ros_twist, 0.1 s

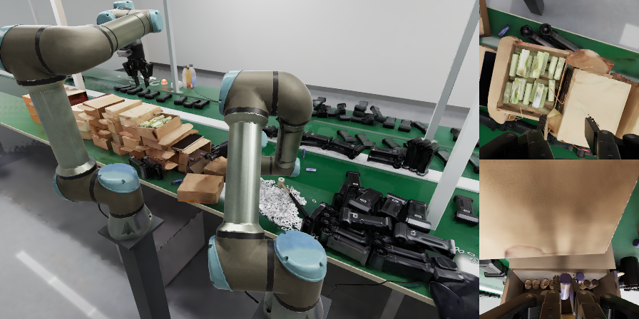R 446 290 92, 2 86 -50, -100 2 0, 13. L 410 609 392, 8 1 -100, -26 97 -1, 44. Camera -440 -410 710, 75 45 -49, 51 -86 0

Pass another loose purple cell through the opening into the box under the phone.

right_twist: {linear: {x: 0.003, y: 0.139, z: -0.012}, angular: {x: 0.00, y: 0.00, z: 0.00}}
right_gripper: {position: 0.000}
left_twist: {linear: {x: 0.000, y: 0.000, z: 0.000}, angular: {x: 0.00, y: 0.00, z: 0.00}}
left_gripper: {position: 0.044}
